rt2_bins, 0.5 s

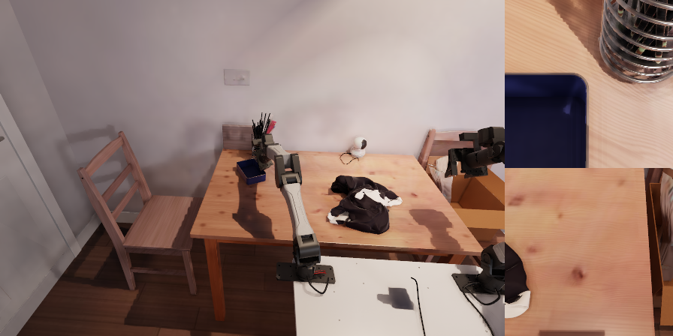R 335 -299 232, 72 2 -69, 3 -100 0, 74. L 623 488 27, 63 33 -70, 46 -89 0, 1. Camera -601 446 852, 83 6 -55, 7 -100 0

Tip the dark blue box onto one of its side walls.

0 128 128 128 128 128 128 0 112 128 158 128 128 128 255
